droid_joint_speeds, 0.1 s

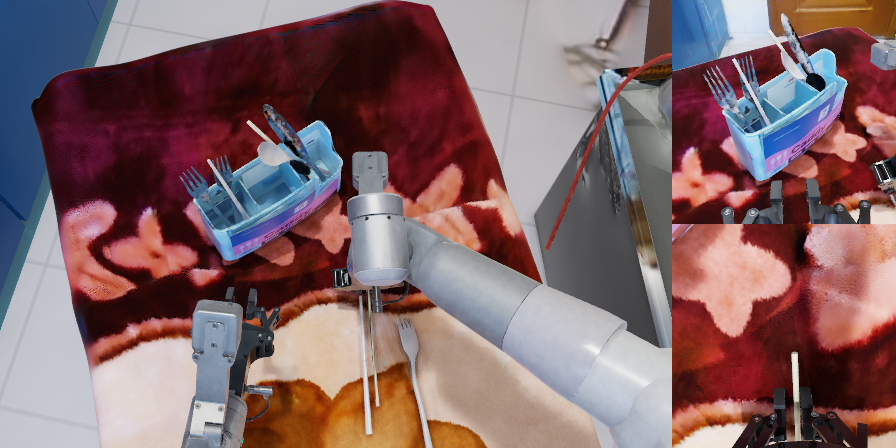R joints 49 4 -69 -47 118 36 -63, 478 -32 18, 11 0 -99, -12 -99 -1, 10. L joints -43 53 96 -112 -64 -10 49, 440 123 174, 87 -24 -42, -26 -96 0, 17. Camera 177 63 1097, 34 -6 -94, -18 -98 0

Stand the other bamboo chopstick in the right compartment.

[0.00, 0.00, 0.00, 0.02, -0.01, 0.01, 0.02, 1.00, 0.00, 0.00, 0.00, 0.00, 0.00, 0.00, 0.00, 0.74]
